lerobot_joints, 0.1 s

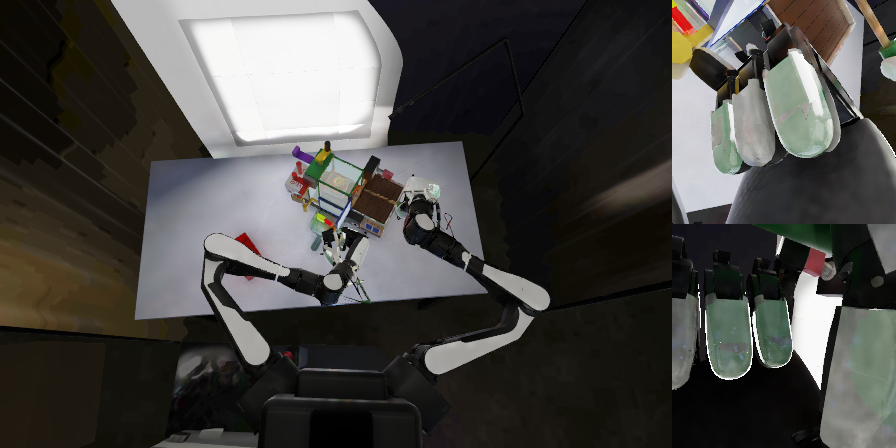R joints 7 -53 39 -62 -77 15, 433 -189 216, 29 62 -73, -90 44 1, 18, tips 45 99 72, 49 54 77, 24 79 11, 36 79 -5, 51 78 -21. L joints 16 -87 27 75 73 59, 340 29 179, 49 52 -70, 53 -82 -24, 15, tips 20 -96 66, 22 -53 69, 16 -78 7, 32 -76 -5, 50 -74 -17. Camera 6 18 1191, 35 0 -94, 1 -100 1
{"right_j1.pos": 6.5, "right_j2.pos": -52.6, "right_j3.pos": 39.2, "right_j4.pos": -62.4, "right_j5.pos": -77.1, "right_j6.pos": 15.4, "right_grip.pos": 19, "right_thumb_x.pos": 45.0, "right_thumb_y.pos": 99.1, "right_thumb_z.pos": 72.4, "right_index_x.pos": 49.1, "right_index_y.pos": 54.0, "right_index_z.pos": 76.8, "right_middle_x.pos": 24.3, "right_middle_y.pos": 79.0, "right_middle_z.pos": 10.8, "right_ring_x.pos": 36.1, "right_ring_y.pos": 79.0, "right_ring_z.pos": -5.5, "right_little_x.pos": 50.8, "right_little_y.pos": 77.7, "right_little_z.pos": -20.7, "left_j1.pos": 16.4, "left_j2.pos": -86.9, "left_j3.pos": 26.5, "left_j4.pos": 75.0, "left_j5.pos": 73.3, "left_j6.pos": 59.2, "left_grip.pos": 15, "left_thumb_x.pos": 20.4, "left_thumb_y.pos": -96.0, "left_thumb_z.pos": 66.3, "left_index_x.pos": 21.8, "left_index_y.pos": -52.8, "left_index_z.pos": 68.6, "left_middle_x.pos": 15.9, "left_middle_y.pos": -77.5, "left_middle_z.pos": 7.0, "left_ring_x.pos": 32.4, "left_ring_y.pos": -76.5, "left_ring_z.pos": -5.2, "left_little_x.pos": 49.6, "left_little_y.pos": -74.3, "left_little_z.pos": -17.3}

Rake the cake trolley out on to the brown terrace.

{"right_j1.pos": 6.0, "right_j2.pos": -53.7, "right_j3.pos": 39.5, "right_j4.pos": -63.1, "right_j5.pos": -77.1, "right_j6.pos": 16.2, "right_grip.pos": 0, "right_thumb_x.pos": 45.0, "right_thumb_y.pos": 99.1, "right_thumb_z.pos": 72.3, "right_index_x.pos": 49.1, "right_index_y.pos": 54.1, "right_index_z.pos": 76.7, "right_middle_x.pos": 24.3, "right_middle_y.pos": 79.0, "right_middle_z.pos": 10.8, "right_ring_x.pos": 36.1, "right_ring_y.pos": 79.0, "right_ring_z.pos": -5.4, "right_little_x.pos": 50.8, "right_little_y.pos": 77.7, "right_little_z.pos": -20.7, "left_j1.pos": 16.2, "left_j2.pos": -86.5, "left_j3.pos": 26.3, "left_j4.pos": 74.2, "left_j5.pos": 74.3, "left_j6.pos": 59.6, "left_grip.pos": 0, "left_thumb_x.pos": 20.5, "left_thumb_y.pos": -96.2, "left_thumb_z.pos": 66.3, "left_index_x.pos": 21.8, "left_index_y.pos": -52.8, "left_index_z.pos": 68.6, "left_middle_x.pos": 15.9, "left_middle_y.pos": -77.5, "left_middle_z.pos": 7.1, "left_ring_x.pos": 32.4, "left_ring_y.pos": -76.5, "left_ring_z.pos": -5.2, "left_little_x.pos": 49.6, "left_little_y.pos": -74.3, "left_little_z.pos": -17.4}
